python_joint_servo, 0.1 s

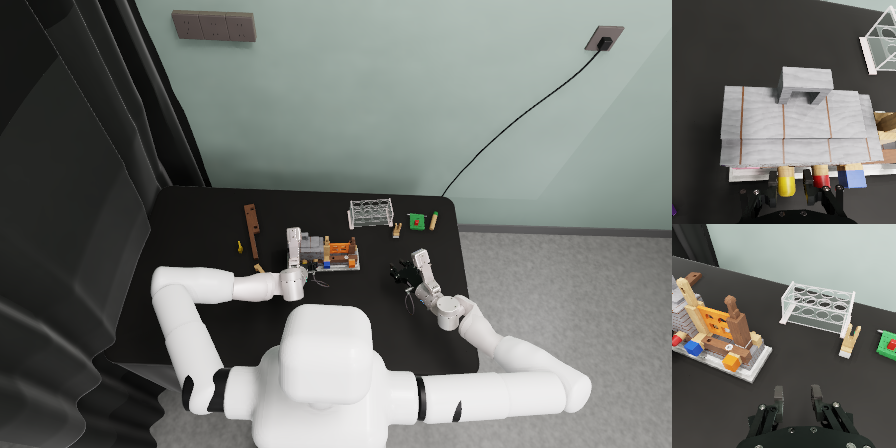R joints 62 84 -98 -118 72 -5 -10, 451 -227 141, 79 45 -42, 50 -87 0, 29. L joints -81 34 112 -108 -124 -14 62, 472 82 72, 64 -7 -76, 9 -98 16, 27. Camera -137 -11 1309, 53 0 -85, 3 -100 3
right.servo_j([1.089, 1.457, -1.714, -2.066, 1.248, -0.092, -0.176])
right.gripper.move(0.029)
left.servo_j([-1.407, 0.590, 1.947, -1.883, -2.170, -0.247, 1.083])
left.gripper.move(0.027)

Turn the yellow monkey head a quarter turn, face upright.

right.gripper.move(0.030)
left.servo_j([-1.348, 0.646, 1.989, -1.939, -2.031, -0.401, 1.024])
